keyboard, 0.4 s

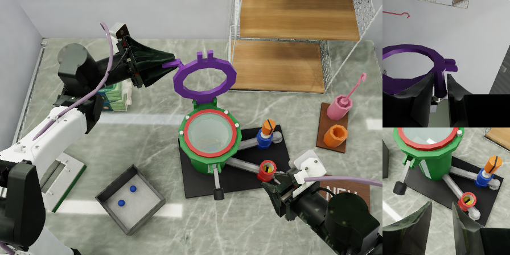R 154 668 190, -54 34 77, 82 -1 57, 29. L -64 551 420, 92 -6 39, -13 -98 16, 18. Camera 869, -3 90 43, 100 3 0

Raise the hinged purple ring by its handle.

L> x8
